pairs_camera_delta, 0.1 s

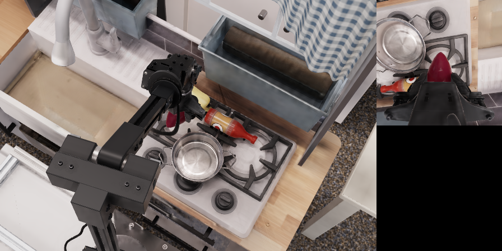R -11 -32 866, 0 37 93, -76 -61 24, 36. Camera 881, 0 -38 -93

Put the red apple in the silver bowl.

position x=+3 y=-1 z=-3 rotation rx=+0.3 ry=+0.7 rz=+0.3 grip=-7
